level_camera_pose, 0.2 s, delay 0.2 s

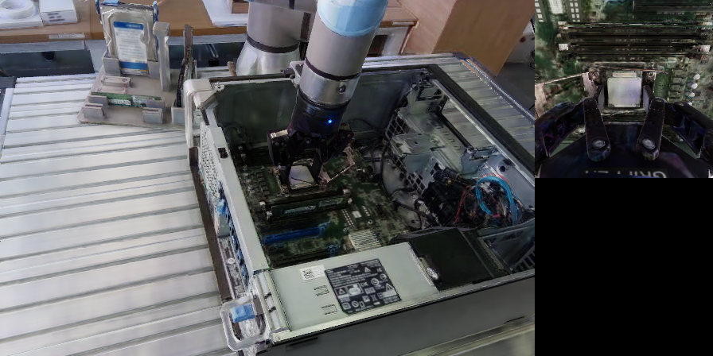R 113 476 478, -2 100 5, -96 -1 -29, 52. Camera 520, 9 72 69, 99 -12 0
R528619369498600505404499471052

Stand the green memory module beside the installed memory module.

R528615369498600504404499471052
